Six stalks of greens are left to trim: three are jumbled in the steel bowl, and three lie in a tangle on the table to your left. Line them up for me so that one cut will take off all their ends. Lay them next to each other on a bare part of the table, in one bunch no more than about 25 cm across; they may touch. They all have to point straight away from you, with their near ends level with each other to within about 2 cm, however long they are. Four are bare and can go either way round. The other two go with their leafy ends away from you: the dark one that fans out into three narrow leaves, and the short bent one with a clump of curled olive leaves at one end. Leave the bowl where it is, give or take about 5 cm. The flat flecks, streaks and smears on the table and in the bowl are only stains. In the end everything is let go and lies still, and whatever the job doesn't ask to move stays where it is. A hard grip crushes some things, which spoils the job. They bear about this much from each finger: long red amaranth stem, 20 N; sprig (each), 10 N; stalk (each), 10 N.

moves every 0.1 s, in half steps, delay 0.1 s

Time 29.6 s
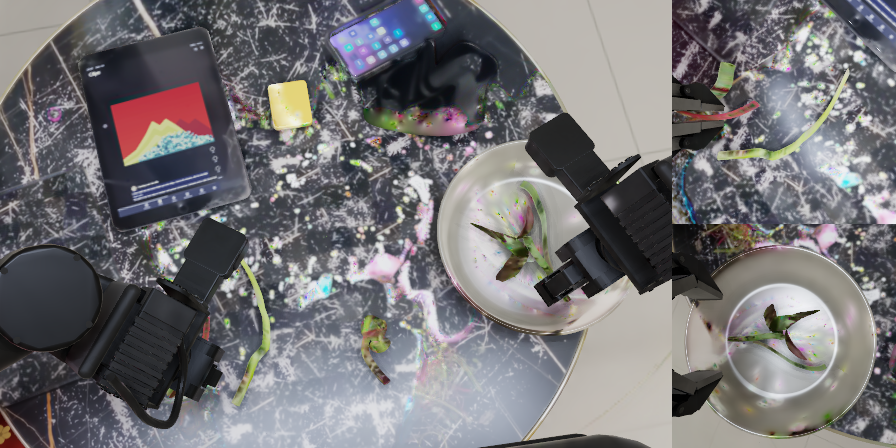C573 R566702295499600500585501553071e621591270 L463711272499600500591500459010e399622239

L518506499500464500500
L516506497500464498500
L516508497500464498500
L512508497498464500500
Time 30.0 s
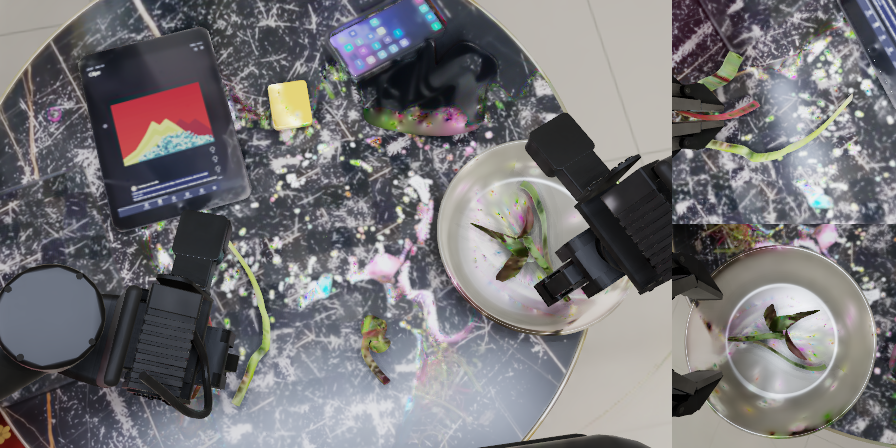C573 R566702295499600500585501553071e621591270 L466712273500600501599500490010e400625235

L514510495498464500500
L514518497500478500500
L514524495500492500500
L512524499
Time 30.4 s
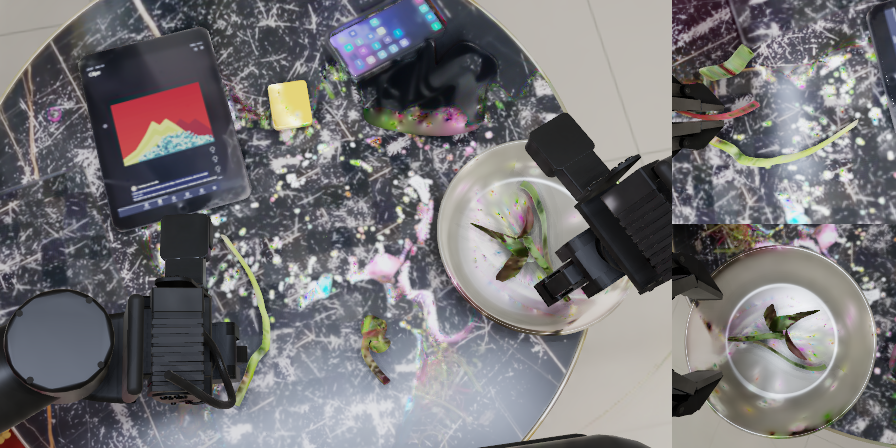C573 R566702295499600500585501553071e621591270 L468715273499600500600501507010e401628232

L510520497500498498500
L510518499
L506512498
L506510498
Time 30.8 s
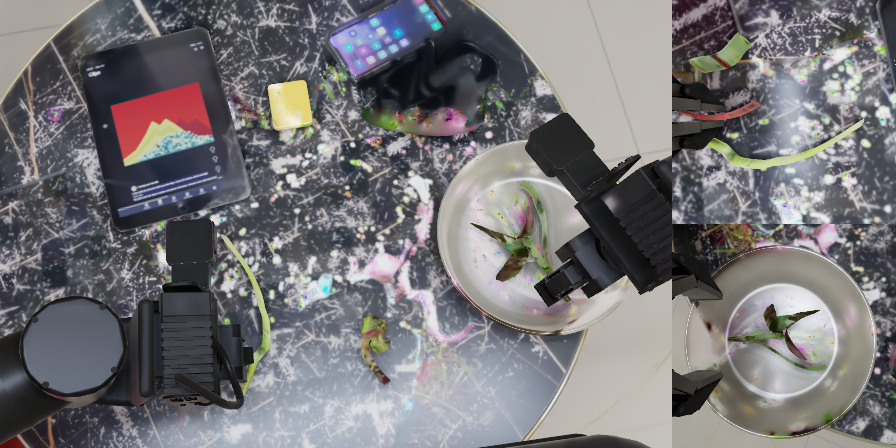C573 R566702295499600500585501553071e621591270 L469719273500600500600500509010e402630232

L504512500
L504514498
L504512498
L504506498498500500506
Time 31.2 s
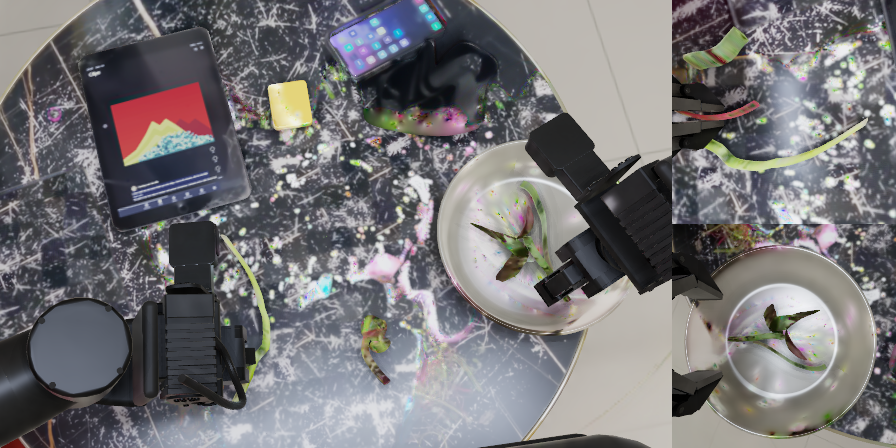C573 R566702295499600500585501553071e621591270 L469721273500600500600500509010e403631232

L504502498500500500506
hold
hold
hold
